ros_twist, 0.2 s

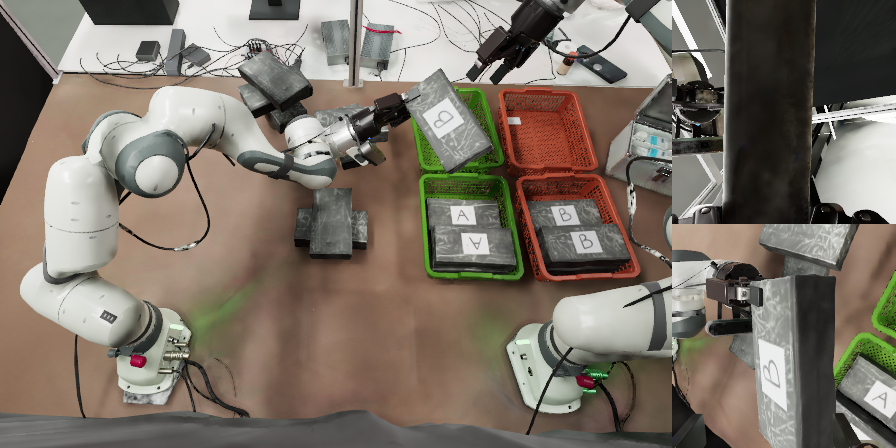R 460 -258 512, -21 45 -87, 47 -73 -50, 88. L 518 -149 399, 21 -86 47, 34 -38 -86, 49. Camera -171 12 1095, 44 3 -90, 4 -100 -1

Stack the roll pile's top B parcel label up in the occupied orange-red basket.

right_twist: {linear: {x: 0.054, y: -0.078, z: -0.079}, angular: {x: 0.59, y: 0.17, z: 0.30}}
right_gripper: {position: 0.088}
left_twist: {linear: {x: -0.015, y: -0.022, z: 0.031}, angular: {x: -0.48, y: -0.34, z: 0.23}}
left_gripper: {position: 0.010}
